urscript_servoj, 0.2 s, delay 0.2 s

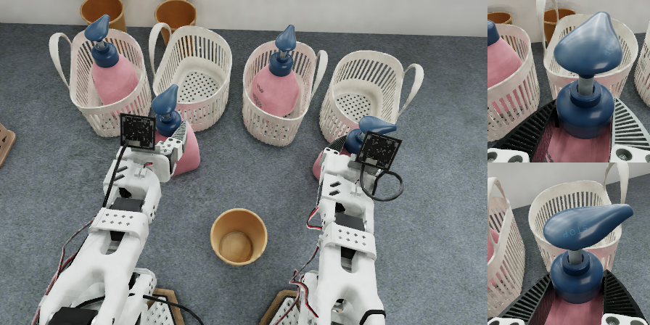R joints 9 -42 72 -10 -90, 230 -180 118, 91 -24 -34, -26 -97 1, 35. L joints -1 -36 68 -12 -89, 246 92 115, 94 -7 -33, -8 -100 -1, 35. Camera -13 4 553, 43 -5 -90, 2 -100 6
servoj([0.1542, -0.7388, 1.2601, -0.1737, -1.5702]) # right
rq_move(177) # right
servoj([-0.0174, -0.6335, 1.1949, -0.2097, -1.5517]) # left
rq_move(176) # left

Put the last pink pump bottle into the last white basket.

servoj([0.1348, -0.8703, 1.2121, -0.0022, -1.5672]) # right
rq_move(204) # right
servoj([-0.0118, -0.7374, 1.1417, -0.0656, -1.5514]) # left
rq_move(203) # left
